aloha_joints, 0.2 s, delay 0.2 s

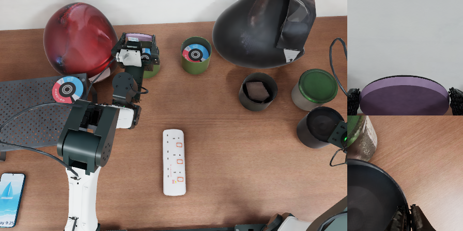R joints -44 84 45 -16 -7 -9, 273 -484 107, 50 -32 -81, -53 -85 0, 4. L joints -17 136 68 78 -6 0, 575 101 178, 97 -16 18, -17 -99 3, 89. Camera 42 10 909, 36 0 -93, -4 -100 -1
[-0.294, 2.382, 1.185, 1.367, -0.113, 0.006, 0.97, -0.767, 1.466, 0.783, -0.271, -0.130, -0.165, 0.04]

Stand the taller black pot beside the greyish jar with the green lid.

[-0.304, 2.511, 1.219, 1.434, -0.120, 0.026, 0.79, -0.766, 1.471, 0.740, -0.252, -0.131, -0.163, 0.00]
